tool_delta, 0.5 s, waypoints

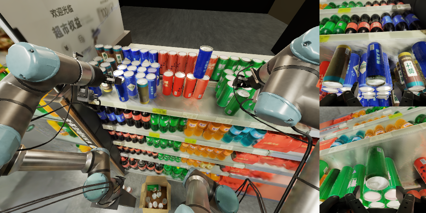R 380 336 400, 24 81 54, -91 -1 42, 73. L -210 332 452, 17 67 72, -97 0 23, 72. Camera 502, 1 75 67, 100 -2 0

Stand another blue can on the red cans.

R500500500500500500499 L509504566496500496501
